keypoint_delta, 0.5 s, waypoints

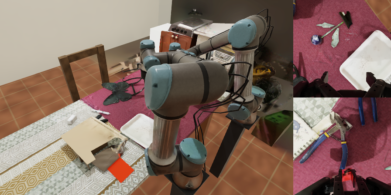R 191 803 1161, 0 100 0, -7 0 -100, 23. L 6 668 863, 0 100 0, 11 -1 -99, 88. Camera 875, 0 63 78, 100 0 0

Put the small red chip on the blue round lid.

R407501358495499476503499523 L500500500500500500500500500
